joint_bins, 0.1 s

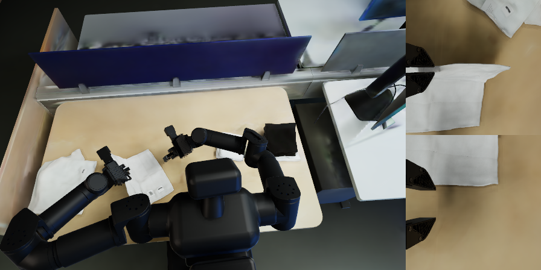R joints -60 -6 80 -75 -118 43 -48, 391 183 63, 11 41 -90, 49 -81 -31, 43. L joints -63 111 -85 -146 139 10 62, 271 398 187, 29 18 -94, 53 -85 0, 9. Camera -112 32 1289, 46 -3 -89, -8 -100 -1

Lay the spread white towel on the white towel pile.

129 122 125 119 121 126 117 104 127 132 131 137 130 139 122 0
